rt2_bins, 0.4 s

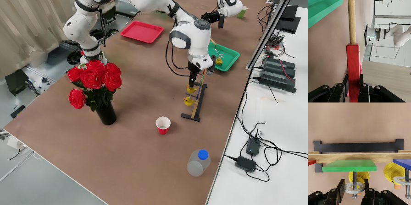R 704 -472 146, 4 1 -100, 20 -98 0, 38. L 497 159 137, -69 -68 -23, -10 -22 97, 21. Camera 860 -1144 865, -31 50 -81, 87 50 -3

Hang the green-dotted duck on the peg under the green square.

0 129 128 122 128 128 128 254 128 128 128 128 128 128 254
